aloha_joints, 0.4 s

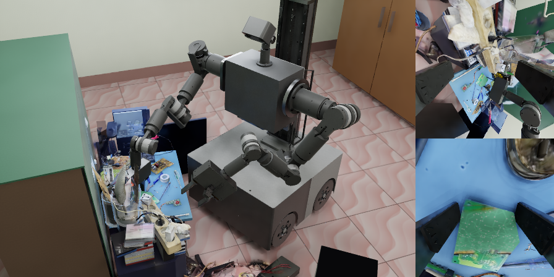R joints 159 -106 29 7 48 -75 -78, 594 -278 13, 2 -8 -100, -97 -22 0, 70. L joints -106 -113 125 -110 4 88 -83, 580 89 222, 55 -50 -67, 50 -45 74, 86. Torso joints 101. Base. Camera 1394 987 1324, -58 -58 -56, -71 71 0
[-1.844, -1.973, 2.183, -1.912, 0.074, 1.531, -1.442, 1.00, 2.775, -1.859, 0.510, 0.130, 0.830, -1.312, -1.356, 0.82, 0.101, 0.000, 0.000, 0.000]

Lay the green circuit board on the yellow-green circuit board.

[-1.844, -1.973, 2.183, -1.912, 0.074, 1.531, -1.442, 1.00, 2.766, -1.835, 0.510, 0.208, 0.827, -1.345, -1.328, 0.35, 0.101, 0.000, 0.000, 0.000]
